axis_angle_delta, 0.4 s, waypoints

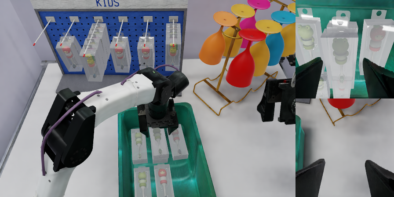R 256 -298 274, 85 7 -53, 9 -100 0, 66. L 309 2 73, 23 5 -97, 14 -99 -1, 69. Camera -122 -4 751, 65 5 -76, 2 -100 -4

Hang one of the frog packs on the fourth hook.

right position: 0.0 0.0 0.0; rotation: 0.06 1.00 -0.04 0.1; gripper: 6.6
left position: -0.2 0.2 -1.8; rotation: -0.17 0.73 -0.66 0.6; gripper: 6.9
